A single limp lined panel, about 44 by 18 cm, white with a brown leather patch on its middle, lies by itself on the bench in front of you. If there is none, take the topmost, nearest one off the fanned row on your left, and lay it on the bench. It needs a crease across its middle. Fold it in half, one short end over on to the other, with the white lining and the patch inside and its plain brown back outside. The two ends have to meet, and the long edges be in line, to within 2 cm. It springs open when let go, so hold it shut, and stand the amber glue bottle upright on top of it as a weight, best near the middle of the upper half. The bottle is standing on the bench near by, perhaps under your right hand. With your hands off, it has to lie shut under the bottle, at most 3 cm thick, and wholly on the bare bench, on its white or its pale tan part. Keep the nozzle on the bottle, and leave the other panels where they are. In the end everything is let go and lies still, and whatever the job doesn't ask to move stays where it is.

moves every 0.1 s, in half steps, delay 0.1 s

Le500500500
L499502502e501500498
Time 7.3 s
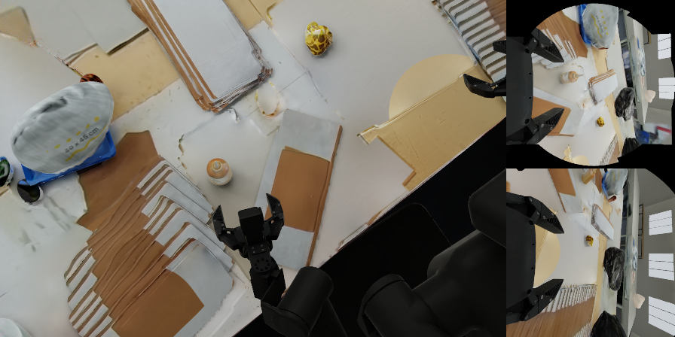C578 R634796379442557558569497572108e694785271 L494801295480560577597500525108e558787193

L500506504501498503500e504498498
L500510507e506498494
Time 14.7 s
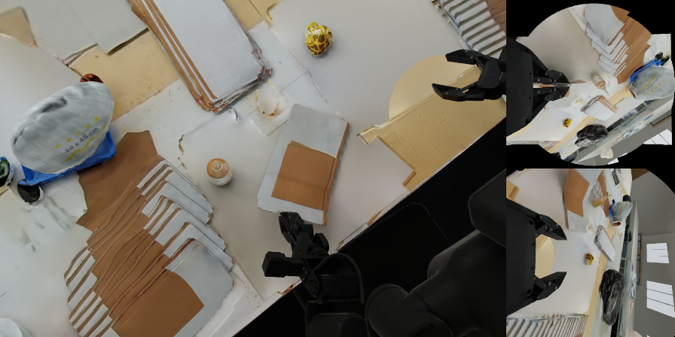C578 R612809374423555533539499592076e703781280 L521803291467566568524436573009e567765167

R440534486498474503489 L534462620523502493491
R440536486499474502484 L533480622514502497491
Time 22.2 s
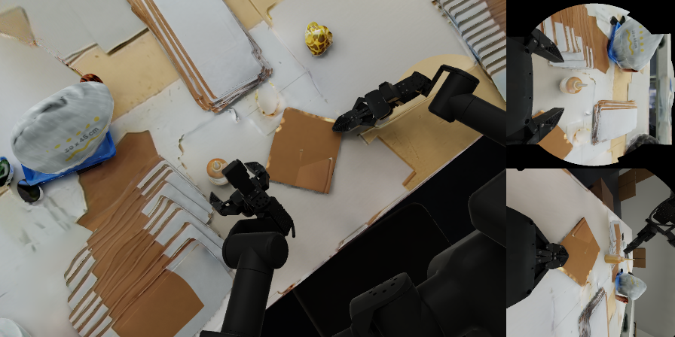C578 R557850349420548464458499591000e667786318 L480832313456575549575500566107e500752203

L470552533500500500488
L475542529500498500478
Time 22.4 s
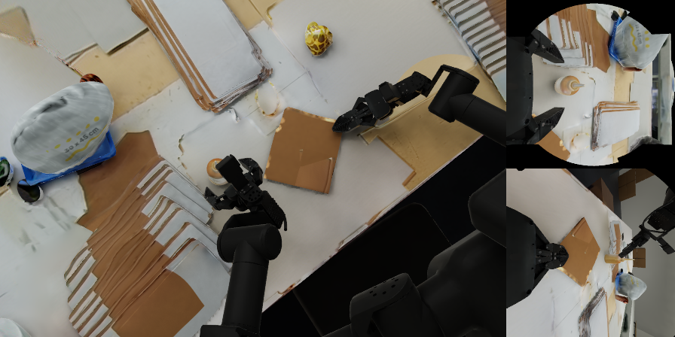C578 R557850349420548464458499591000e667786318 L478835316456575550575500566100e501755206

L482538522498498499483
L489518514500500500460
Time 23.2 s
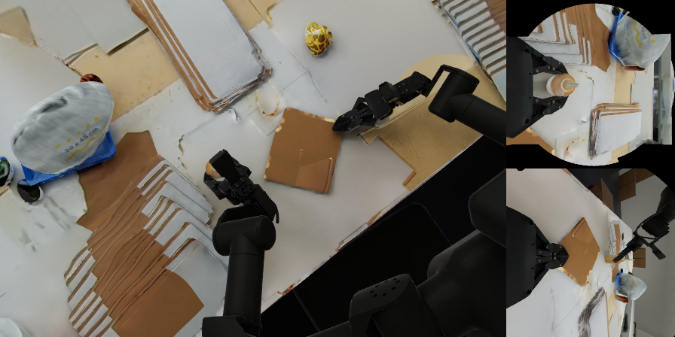C578 R557850349420548464458499591000e667786318 L475840319456575549574500567052e502759209

L503504499500500500460
L503504499
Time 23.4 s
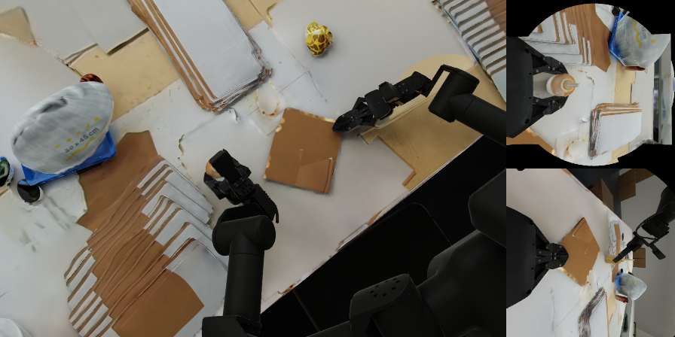C578 R557850349420548464458499591000e667786318 L475840319456575549574500567052e502759209

L503504499
L501502498
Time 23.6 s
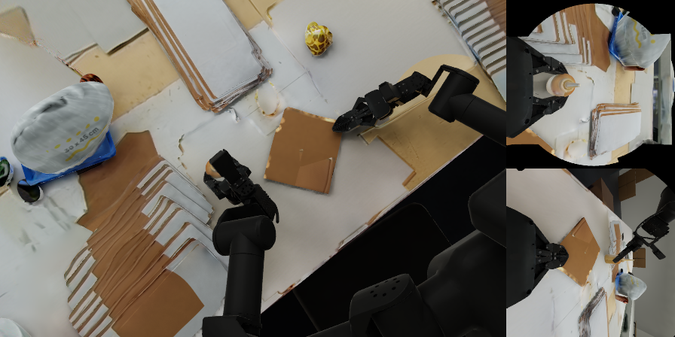C578 R557850349420548464458499591000e667786318 L475840319456575549574500567051e502759209

L502502497
L501502498
L503502499
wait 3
L512478500
L521452504
L550436522502508501490
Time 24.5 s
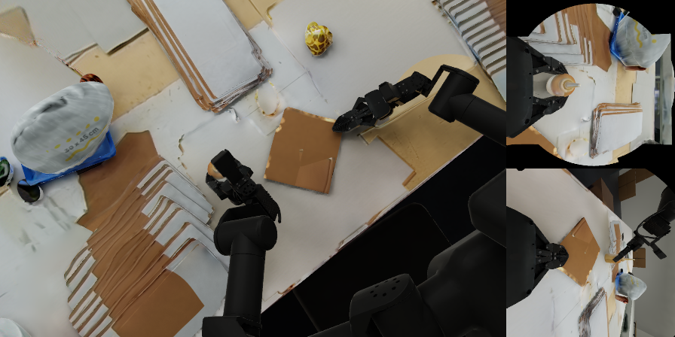C578 R557850349420548464458499591000e667786318 L480836318457577548575501566051e501758209

L572424540505512503490
L596446546505518503490
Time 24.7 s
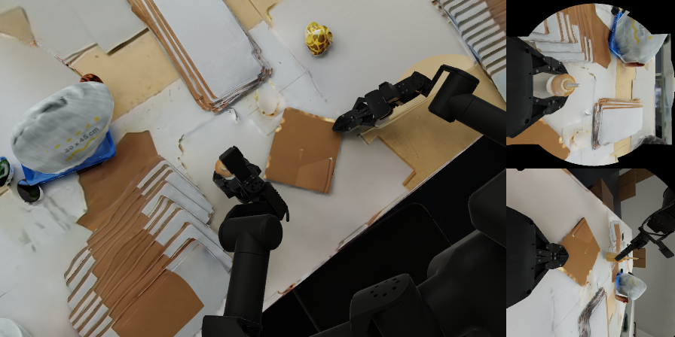C578 R557850349420548464458499591000e667786318 L489831321459576550578501562051e501758210

L609468549504522500490
L614482545503524499490
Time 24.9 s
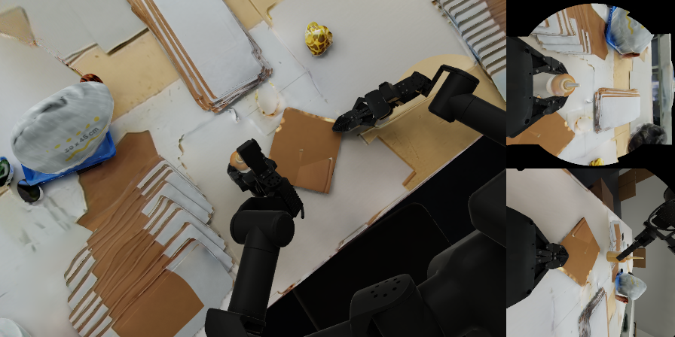C578 R557850349420548464458499591000e667786318 L501830325464577553583501555051e502761212

L610478547506522501490
L610478547506522501490e528546534
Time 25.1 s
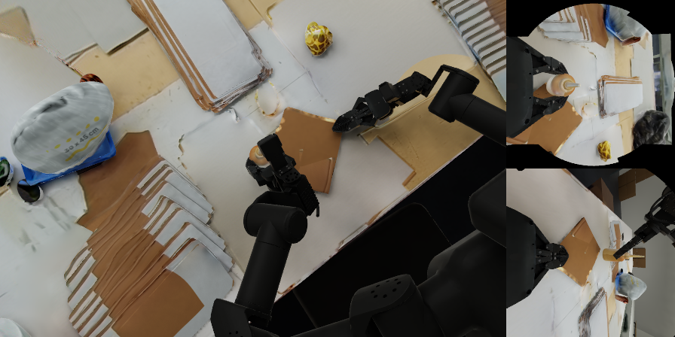C578 R557850349420548464458499591000e667786318 L513829329469577556588501548051e505765215

L612482546504524500490e532548539
L595494540504516500490
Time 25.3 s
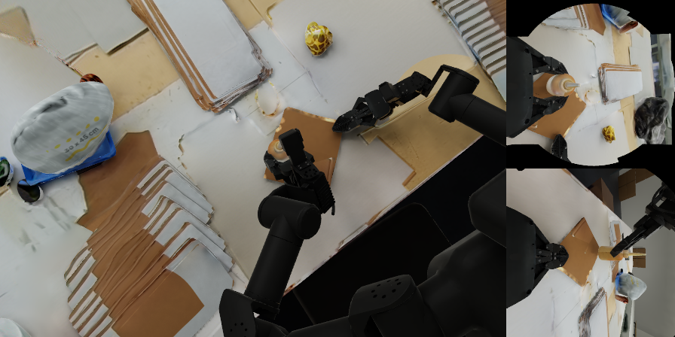C578 R557850349420548464458499591000e667786318 L525829332474577559591500541051e508770219

L578508534504512500490
L554528527503506502490
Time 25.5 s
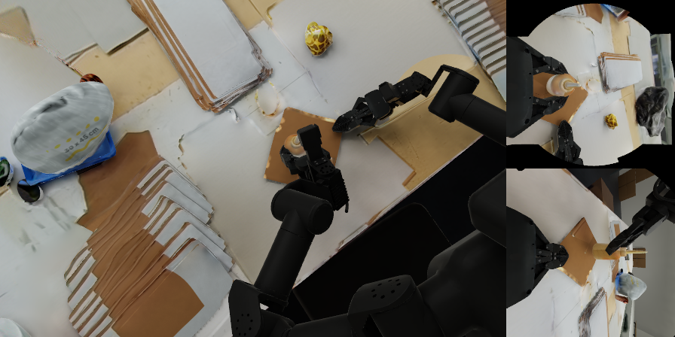C578 R557850349420548464458499591000e667786318 L532831334476576560593500537051e510773221

L533540523
L515532514
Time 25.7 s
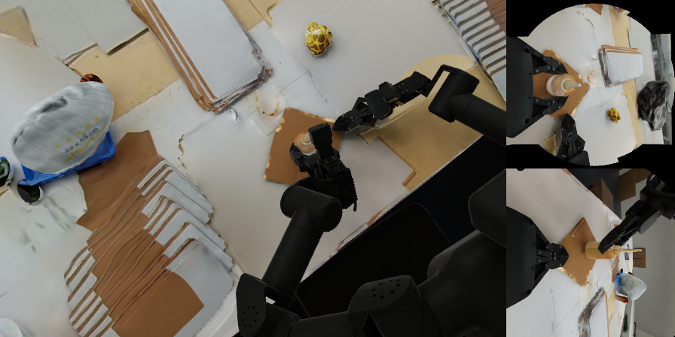C578 R557850349420548464458499591000e667786318 L536837336476576560593501536051e514776223

L502520508
L493506507
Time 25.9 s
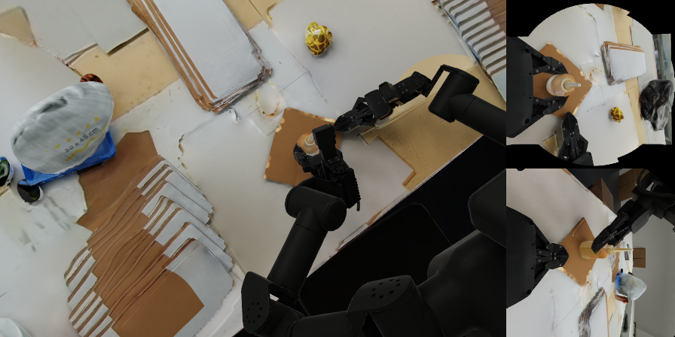C578 R557850349420548464458499591000e667786318 L536838337475575561593501537051e514777224

L495502504
L496500502
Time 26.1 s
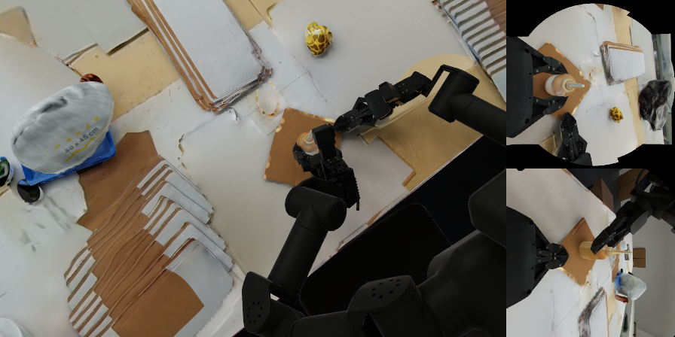C578 R557850349420548464458499591000e667786318 L536838337475575561593501537051e515777224

L496500502
L496500502
L494500501
L494500501
L496500502
L496500502
L494500501
L494500501
L496500502
L496500502
L494500501500500500525
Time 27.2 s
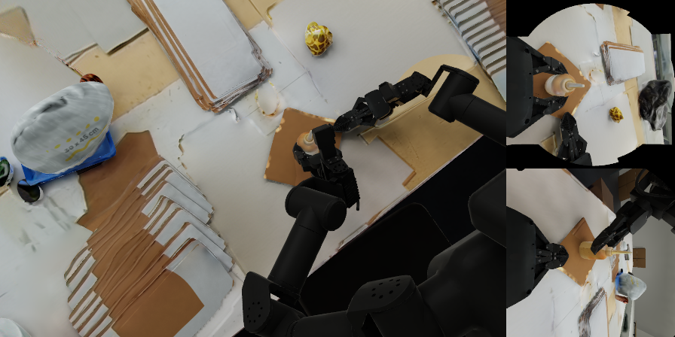C578 R557850349420548464458499591000e667786318 L536838337475575561593501537051e515777224

L494500501500500500525
L494500501500498500521
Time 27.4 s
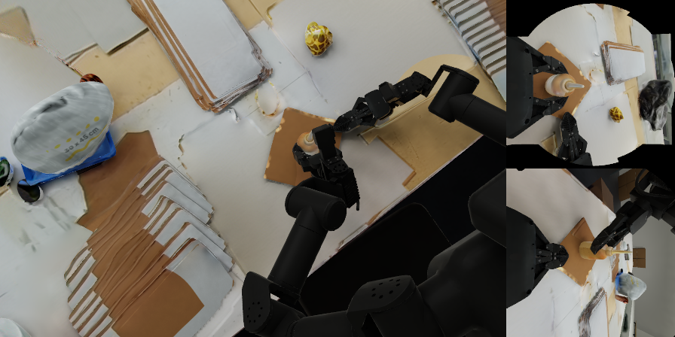C578 R557850349420548464458499591000e667786318 L537839336476576560593500536067e515777224

L492494505502498501509
L495494504
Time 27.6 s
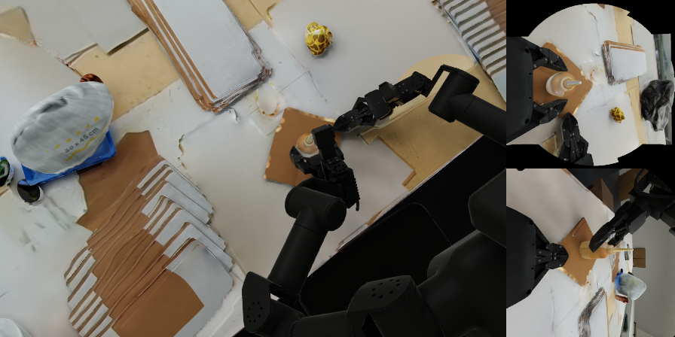C578 R557850349420548464458499591000e667786318 L536839336476576560593501537075e515777224

L497494505
L498496503
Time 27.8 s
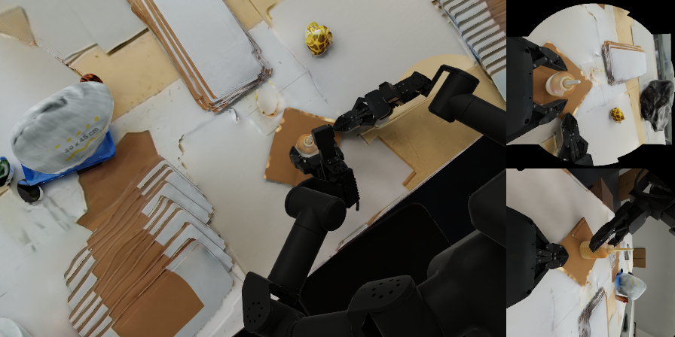C578 R557850349420548464458499591000e667786318 L536839336476576560593501537075e515777224

L498496503
L499496502500500500516
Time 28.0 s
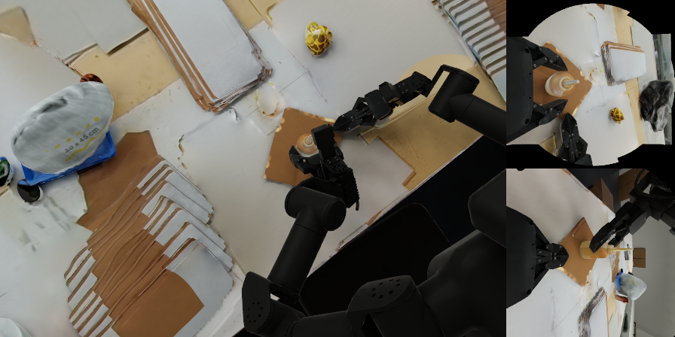C578 R557850349420548464458499591000e667786318 L536839337475576561593501537075e515777224

L499498502500500500516
R506486501 L501496498500500500514
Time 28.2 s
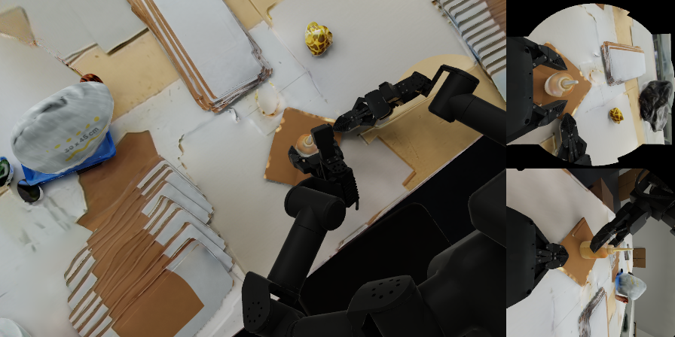C578 R557850349420548464458500591000e668786318 L536838337475575561593501537089e515777224

R510470504 L503494495500500500507
R523448512 L511470474
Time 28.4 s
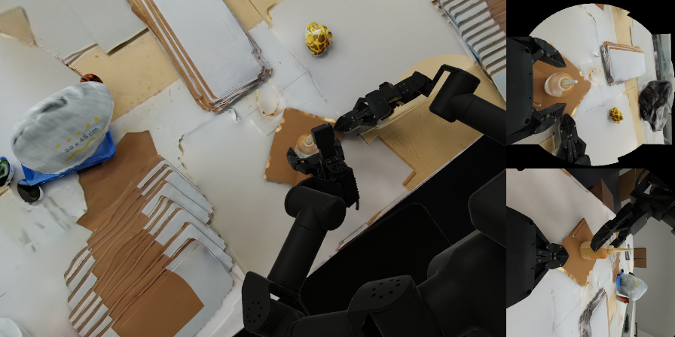C578 R559849349421549463458501591000e670785317 L536837337475575561593500537093e514776223

R531430522 L518448452
R545434530 L526426439
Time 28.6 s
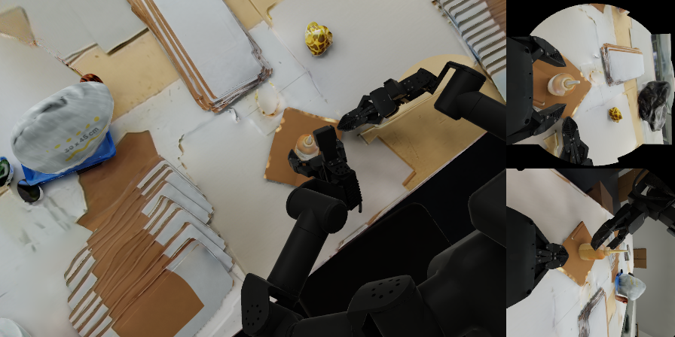C578 R562843350421549463458501591000e675784318 L538832332475575561593501538093e513775221

R551440532 L529416431
R542454526 L527428441
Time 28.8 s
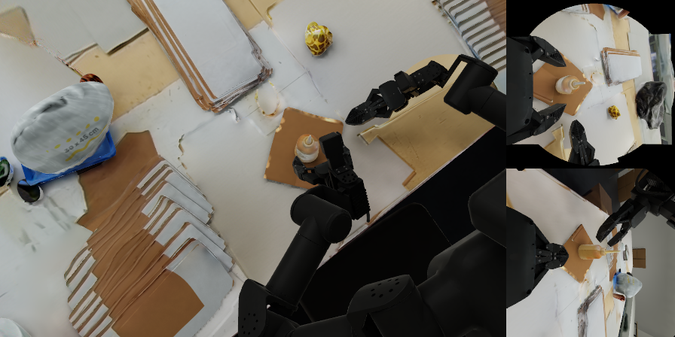C578 R567838353421549463458501591000e680783318 L540823325475576560593501538093e511773217

R528464520 L521446454
R511476509 L510474476
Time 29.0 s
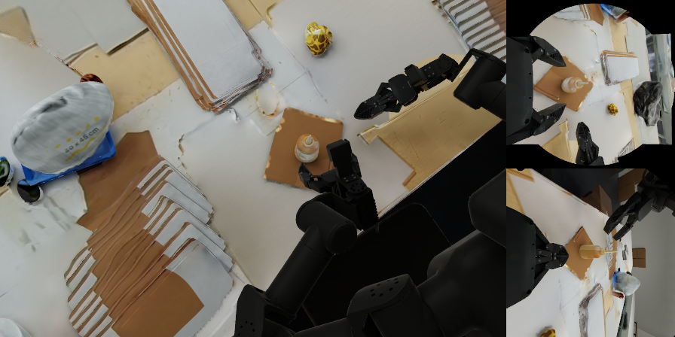C578 R571835355421549463458500591000e683782319 L543818320475575561593501537093e510771214

R501484506 L503492492
R496488502
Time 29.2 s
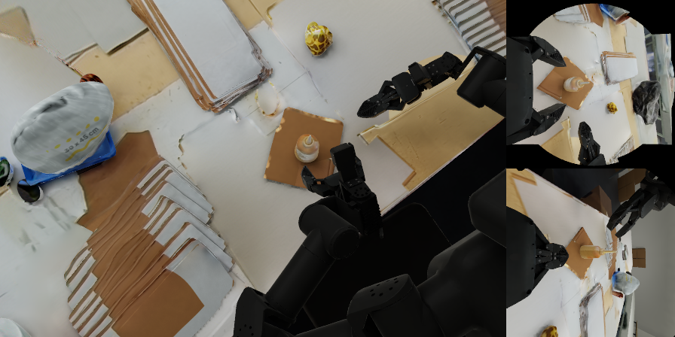C578 R572834355421549463458500591000e684781319 L543816320475575561593500537093e509770213

R495488504
R497488505
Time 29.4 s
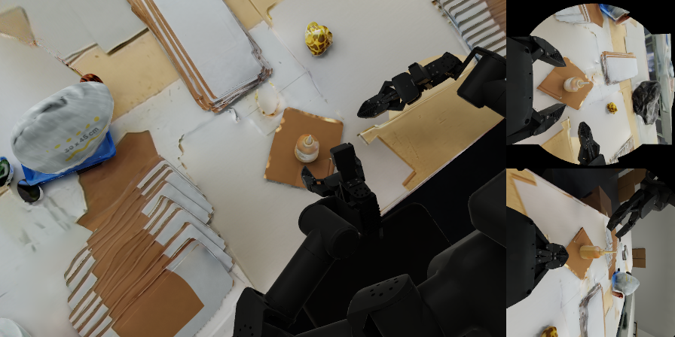C578 R572834355421549463458500591000e684781319 L543816320475575561593500537093e509770213

R497488505
R497492505
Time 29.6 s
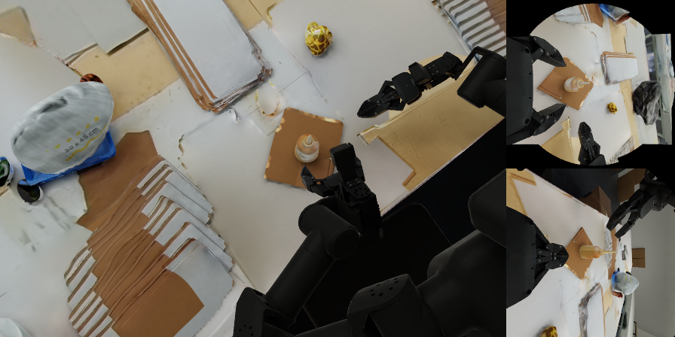C578 R571834355420548464458500591000e684781319 L543816319475575561593501537093e509770213

R496494502
R497496501
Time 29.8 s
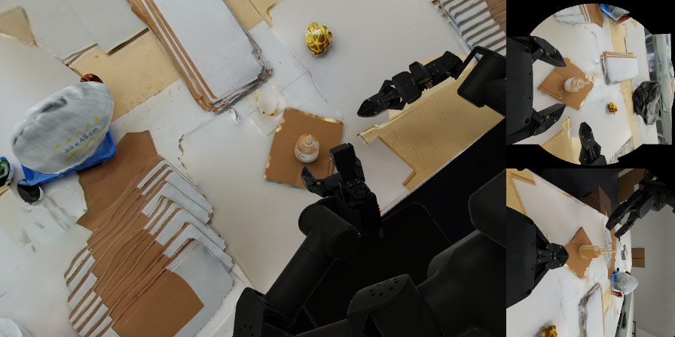C578 R571833355420548464458500591000e684781319 L543816319475575561593501537093e509770213

hold
hold
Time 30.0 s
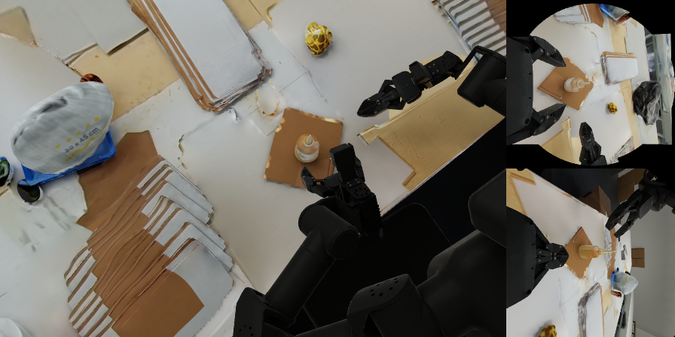C578 R571833355420548464458500591000e684781319 L543817319475575561593501537093e509770213

hold
hold
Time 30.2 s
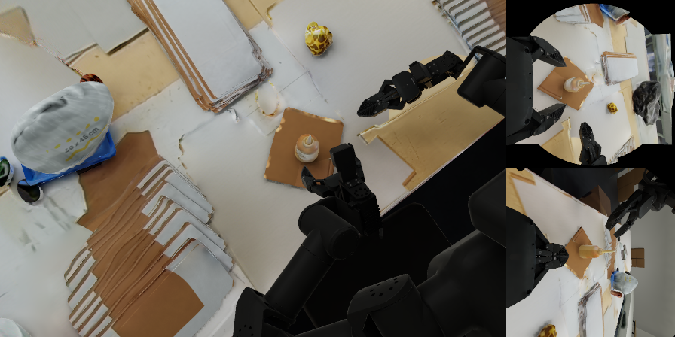C578 R571833355420548464458500591000e684781319 L543817319475575561593501537093e509770213

hold
hold
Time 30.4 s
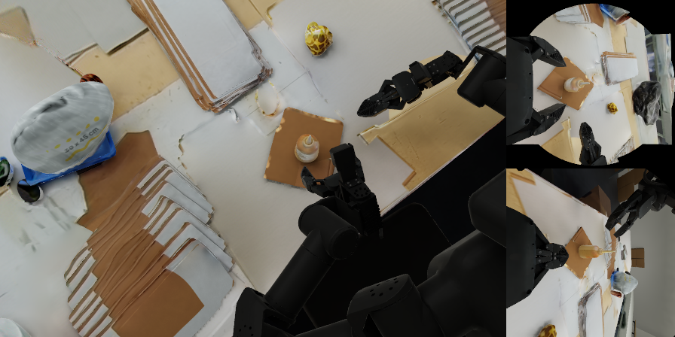C578 R571833355420548464458500591000e684781319 L543817319475575561593501537093e509770213

hold
hold
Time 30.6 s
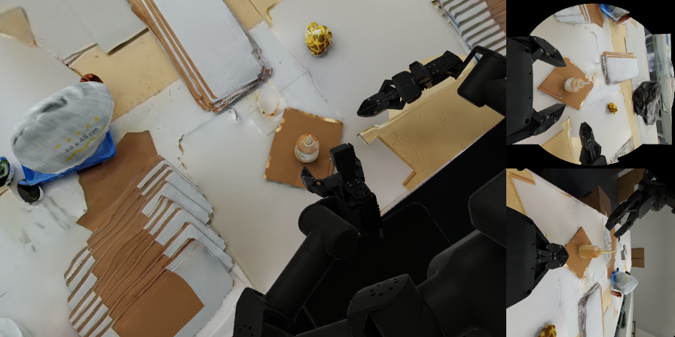C578 R571833355420548464458500591000e684781319 L543817319475575561593501537093e509770213

hold
hold
